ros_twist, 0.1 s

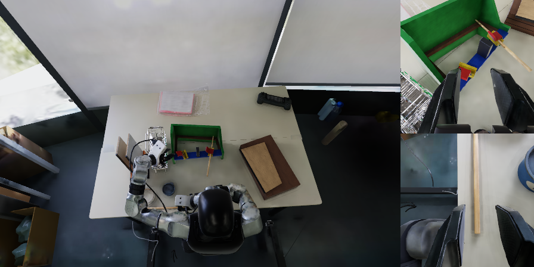R 122 160 43, 1 70 -71, 100 -2 0, 29. L 330 185 233, 55 -65 -53, -74 -67 6, 31. Camera -99 42 1175, 49 0 -87, -3 -100 -2

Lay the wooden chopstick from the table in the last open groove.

right_twist: {linear: {x: 0.005, y: 0.016, z: -0.051}, angular: {x: 0.00, y: 0.00, z: 0.00}}
right_gripper: {position: 0.030}
left_twist: {linear: {x: 0.004, y: 0.006, z: -0.003}, angular: {x: 0.01, y: 0.00, z: 0.05}}
left_gripper: {position: 0.032}
